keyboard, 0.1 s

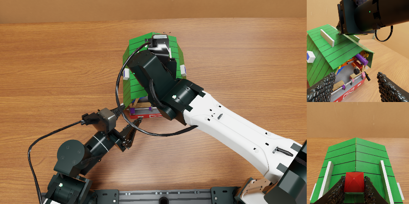R 3 532 338, -5 50 86, 100 1 5, 22. L -67 552 168, 65 8 75, 75 -24 -62, 59. Camera 789, 0 94 35, 100 0 0

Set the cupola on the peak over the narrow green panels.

R> f1 x13
